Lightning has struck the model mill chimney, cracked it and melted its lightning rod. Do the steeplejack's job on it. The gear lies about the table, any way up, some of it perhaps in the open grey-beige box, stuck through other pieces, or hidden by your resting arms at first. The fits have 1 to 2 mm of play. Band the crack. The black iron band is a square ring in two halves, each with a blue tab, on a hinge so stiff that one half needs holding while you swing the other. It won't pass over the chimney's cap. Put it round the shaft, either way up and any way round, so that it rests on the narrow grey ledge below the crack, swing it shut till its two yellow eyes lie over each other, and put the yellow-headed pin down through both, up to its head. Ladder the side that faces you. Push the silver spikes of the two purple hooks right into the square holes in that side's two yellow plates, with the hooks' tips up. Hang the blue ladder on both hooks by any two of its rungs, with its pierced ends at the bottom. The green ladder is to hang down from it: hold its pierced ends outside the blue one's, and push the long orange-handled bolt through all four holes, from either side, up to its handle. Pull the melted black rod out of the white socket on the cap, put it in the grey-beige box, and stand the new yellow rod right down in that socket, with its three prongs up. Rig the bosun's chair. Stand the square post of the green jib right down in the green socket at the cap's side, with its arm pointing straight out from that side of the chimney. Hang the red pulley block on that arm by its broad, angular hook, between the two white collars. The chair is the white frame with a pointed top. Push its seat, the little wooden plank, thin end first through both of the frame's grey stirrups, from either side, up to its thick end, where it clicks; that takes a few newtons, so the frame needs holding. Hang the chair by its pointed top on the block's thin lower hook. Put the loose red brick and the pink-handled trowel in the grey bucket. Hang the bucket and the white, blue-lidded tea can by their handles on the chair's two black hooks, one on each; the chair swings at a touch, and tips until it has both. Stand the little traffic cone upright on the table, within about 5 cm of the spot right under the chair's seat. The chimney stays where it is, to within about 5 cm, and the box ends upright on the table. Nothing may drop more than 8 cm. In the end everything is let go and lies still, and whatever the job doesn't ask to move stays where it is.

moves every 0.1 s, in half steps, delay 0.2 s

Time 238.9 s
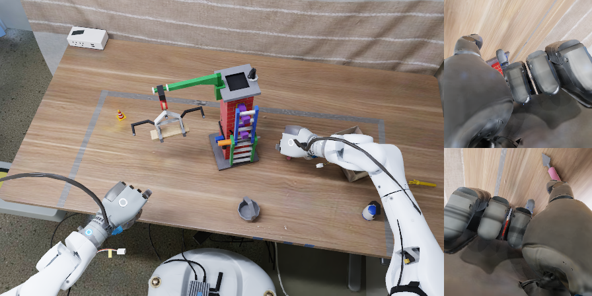C561 R556755391530578555587501451027e594687278 L440740343492589545532460586027e357672236

R487538492 L454490540499490492500
R496520497502498498500 L449492546496488486500
R500514502504500498500 L440492554496484486500
R500514500 L455492542499488492500
R500512496 L461494543499490490500
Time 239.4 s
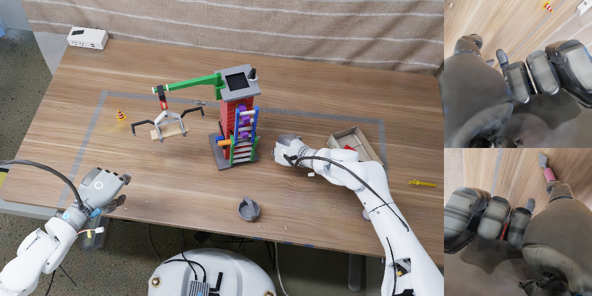C561 R555763391533572561588500452027e593691274 L427739352497592539518462591027e357673234

R500508496 L458496551496488486500
R502506498 L447496561496486486500
R502506498 L465494544499490490500
R502506498 L467498546499490490500e503520522
R500504498 L466504554494488485500
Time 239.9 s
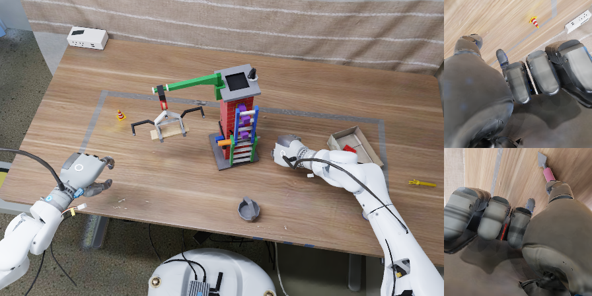C561 R554764391533572561588500452027e593692274 L416738364503593537504463593027e358676237

L458504566494484485500
L472500548497490490500
L476504549497490490500
L473510560496488486500
L468510568496486486500
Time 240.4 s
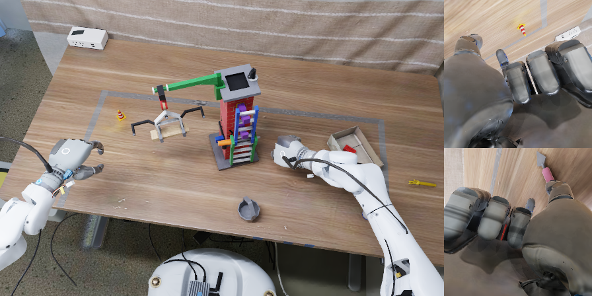C561 R554764391533572561588500452027e593692274 L409740376511594533490468594027e358680245

L476506551497490490500
L482508553497490490500e512530535
L483514562496486486500e517540544
L485516572494484483500
L488510554497490488500
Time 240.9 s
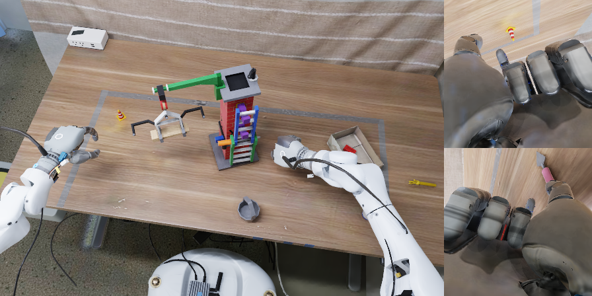C561 R554764391533572561588500452027e593692274 L403742389518593531477473594027e359684254

L492512553497490490500
L495520563494488487500
L496524571494486483500
L498512553499490488500
L502516552497490490500
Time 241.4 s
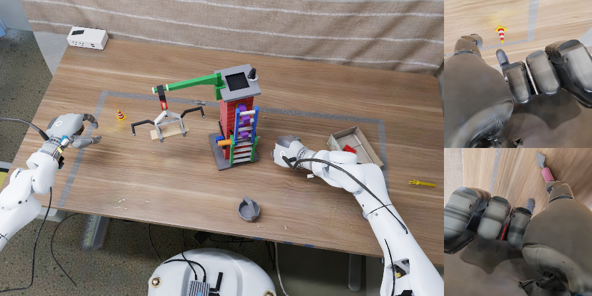C561 R554764391533572561588500452027e593692274 L400748405527592529463482591027e365693267

L503526562494488487500
L506528570494488485500
L506518552497492490500
L512518551499492490500
L514524553497490488500
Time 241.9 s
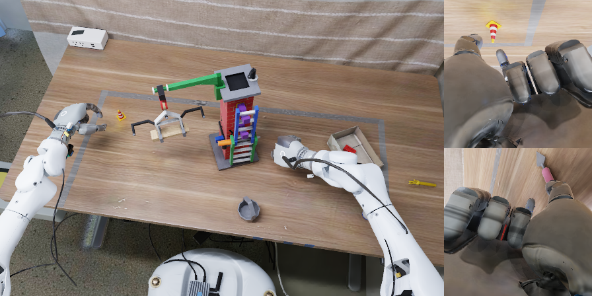C561 R554764391533572561588500452027e593692274 L401753417533590528453490588027e373700278

L516526548497490490500
L511518541497492492500
L506514532497494494500
L505510526500496496500
L507510521500498496500
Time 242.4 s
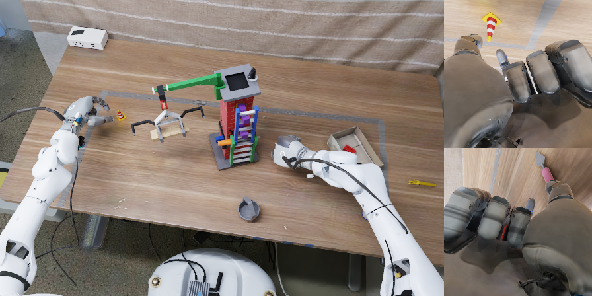C561 R554764391533572561588500452027e593692274 L404759428538588528446496584027e382704288

L506510517500498496500
L506506515500498498500
L506506513500498498500
L506506513498498498500
L506506513498498498500
